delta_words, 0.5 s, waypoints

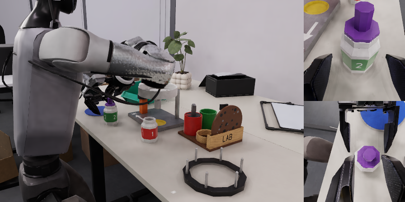R -132 224 815, -49 73 47, 69 1 72, 31. L -156 286 843, 62 49 -61, -69 -3 -72, 63. Camera 327, 0 29 96, 100 0 0

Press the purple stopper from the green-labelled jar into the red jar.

R left 4 down 15 away 7 cw 2 tipright 1 close 1 L right 13 down 8 near 13 cw 1 tipright 1 close 1
